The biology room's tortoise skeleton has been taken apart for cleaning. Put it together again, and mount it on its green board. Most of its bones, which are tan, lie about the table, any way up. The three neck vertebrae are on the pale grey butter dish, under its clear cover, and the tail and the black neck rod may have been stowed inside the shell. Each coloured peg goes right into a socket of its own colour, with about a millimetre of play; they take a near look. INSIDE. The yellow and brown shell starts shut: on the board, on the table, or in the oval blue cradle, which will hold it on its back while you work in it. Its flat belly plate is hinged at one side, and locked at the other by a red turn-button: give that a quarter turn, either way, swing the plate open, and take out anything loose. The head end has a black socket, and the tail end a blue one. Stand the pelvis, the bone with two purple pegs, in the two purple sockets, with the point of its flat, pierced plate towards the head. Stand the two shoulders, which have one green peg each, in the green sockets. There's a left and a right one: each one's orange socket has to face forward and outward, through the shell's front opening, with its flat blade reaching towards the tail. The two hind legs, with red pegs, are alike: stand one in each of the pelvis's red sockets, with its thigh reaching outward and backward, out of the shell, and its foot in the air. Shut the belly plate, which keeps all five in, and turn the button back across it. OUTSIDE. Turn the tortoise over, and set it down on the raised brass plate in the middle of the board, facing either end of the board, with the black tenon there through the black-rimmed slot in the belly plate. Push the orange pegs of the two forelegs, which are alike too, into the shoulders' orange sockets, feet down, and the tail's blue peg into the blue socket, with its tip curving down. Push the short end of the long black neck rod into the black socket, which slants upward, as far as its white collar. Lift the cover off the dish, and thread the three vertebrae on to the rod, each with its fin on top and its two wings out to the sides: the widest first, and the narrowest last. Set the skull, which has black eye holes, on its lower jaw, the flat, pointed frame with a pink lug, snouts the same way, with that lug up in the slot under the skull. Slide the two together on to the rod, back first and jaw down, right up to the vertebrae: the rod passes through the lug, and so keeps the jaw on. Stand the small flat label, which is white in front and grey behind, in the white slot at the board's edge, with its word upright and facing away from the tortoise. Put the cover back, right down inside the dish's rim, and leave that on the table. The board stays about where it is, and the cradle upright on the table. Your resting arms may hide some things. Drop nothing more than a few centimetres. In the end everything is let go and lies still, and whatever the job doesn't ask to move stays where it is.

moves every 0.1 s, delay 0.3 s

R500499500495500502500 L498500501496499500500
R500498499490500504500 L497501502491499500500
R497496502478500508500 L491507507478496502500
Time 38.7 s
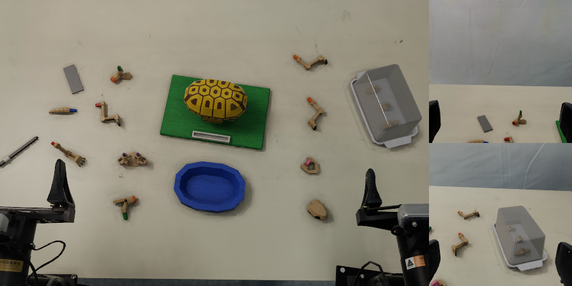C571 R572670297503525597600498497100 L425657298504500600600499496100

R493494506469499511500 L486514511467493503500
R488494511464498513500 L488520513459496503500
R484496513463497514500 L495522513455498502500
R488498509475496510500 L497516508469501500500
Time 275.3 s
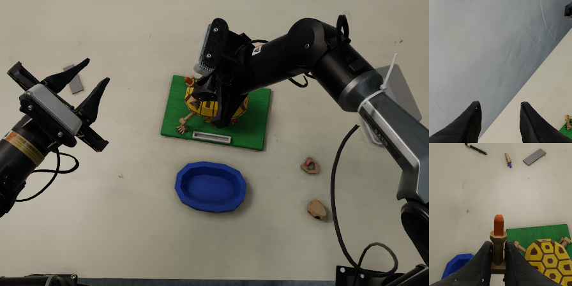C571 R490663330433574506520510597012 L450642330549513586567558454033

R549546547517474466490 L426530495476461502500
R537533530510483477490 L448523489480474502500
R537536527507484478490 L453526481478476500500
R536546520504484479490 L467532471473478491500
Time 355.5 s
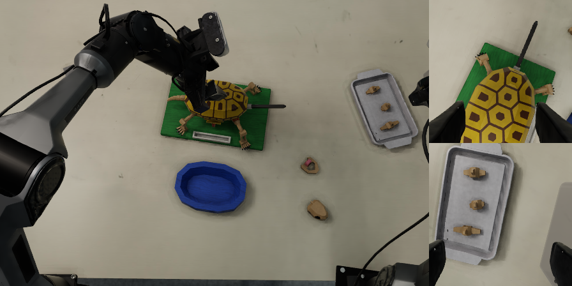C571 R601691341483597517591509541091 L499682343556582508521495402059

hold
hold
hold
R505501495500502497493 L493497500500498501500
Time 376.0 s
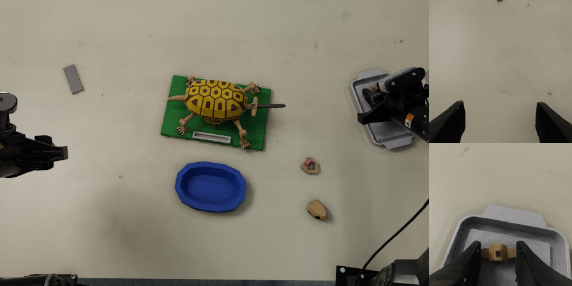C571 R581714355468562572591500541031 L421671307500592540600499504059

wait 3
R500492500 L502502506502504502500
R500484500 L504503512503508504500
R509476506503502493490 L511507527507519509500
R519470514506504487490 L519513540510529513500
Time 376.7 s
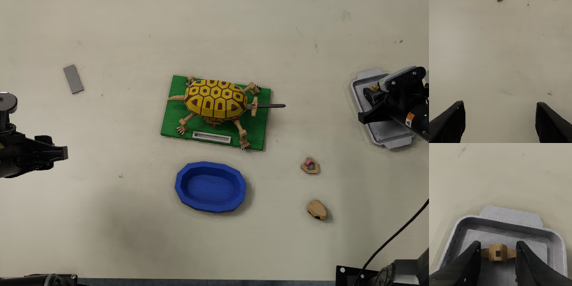C571 R582714356468562572591500541031 L421671307499592540600499504059

R535473520508507475504 L529517548513537516500
R546476524508510467500 L535520549514540518500
R547481519504510464490 L543520545515542518500
R545484512499509465490 L548519542517543518500
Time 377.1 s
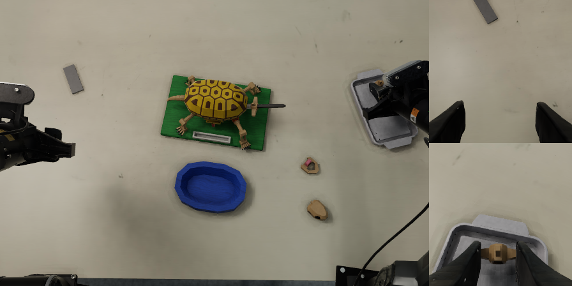C571 R585709357474563574592491539031 L424672315500588548598509483059

R524491499487504472504 L557520536518541516500
R506497489477500477500 L565520531518539513500
R476502477470494484490 L573520523517532503500
R477501480477492493490 L551515513511520500500
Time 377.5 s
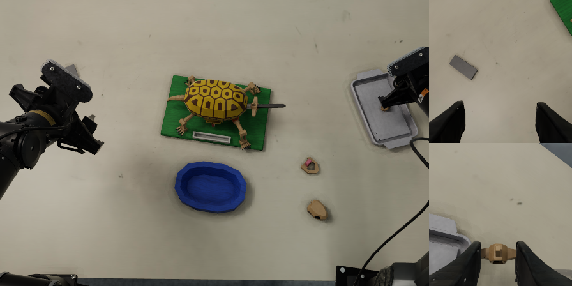C571 R600705363505565576585457532031 L437678329508580560576534444059

R465502475475488499504 L553515508510515494500
R452500474476482506500 L560517502512520495500
R434499470475476510490 L575520496516528496500
R423495471480471514490 L580519485519537501500
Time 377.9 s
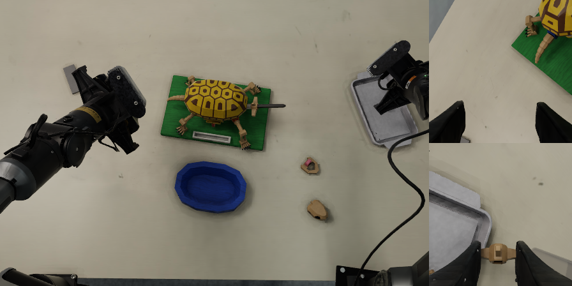C571 R596706357515581557574452548031 L456683336524571567551549429059

R422492473484469516504 L580517476522539504500
R422485477489468518500 L575515468525539506500
R422479479493468520490 L571514461526539506500
R426474480497470521490 L560512459524534504500
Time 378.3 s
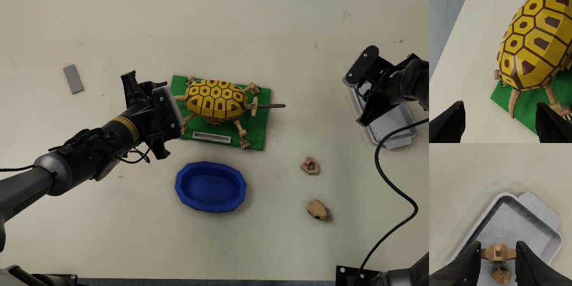C571 R576707347494594532560478577031 L478688336546558568529562427059

R428470480499471522504 L550510459520529502500
R439472483501476519500 L534507468514520501500
R449475487502480516490 L523506475510514500500
R463483492502487511490 L512505485505507499500
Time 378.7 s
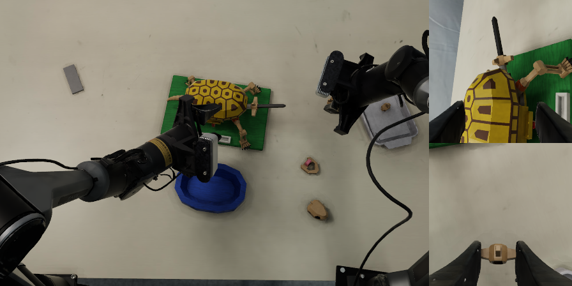C571 R552702341466592517535495594031 L500692326569544558496581442059

R472489496502492507504 L505505490501504499500
R483493498501497504500 L502505493
R490496499500498503490 L501505494
R494496499 L500505495
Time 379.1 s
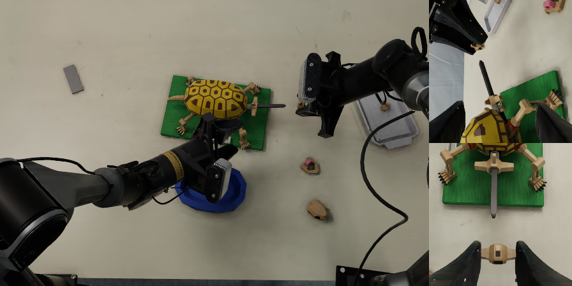C571 R537696337449586510516498599031 L507693320577538552488588453059

R496496500500500502504 L500505495
R496497499 L500504495
R496497499 L500503497
R496498499500499501490 L501501498
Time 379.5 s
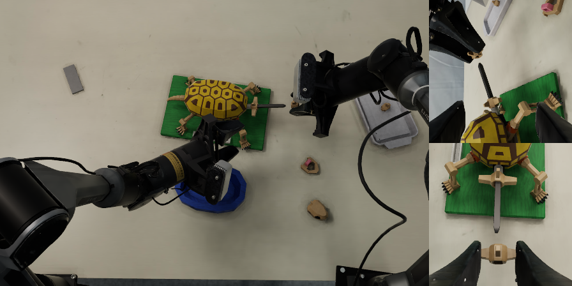C571 R535696337448585510514497599031 L508693319577538551487588454059

R497498499
R499499499500499501504
hold
hold
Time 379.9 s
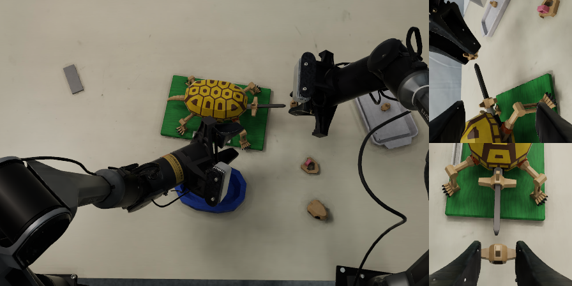C571 R534695337447584510514498599031 L507694318577538550488587452059

R500500500500500500490
hold
R500500500500500500504
R498502500499501500500
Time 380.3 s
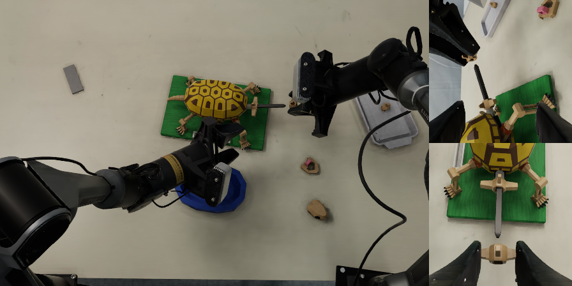C571 R534695337446584509513498599031 L508694318578538550488587452059

R495503500498501501500
R496503500498501501490
R498503500
R499502500498501500504
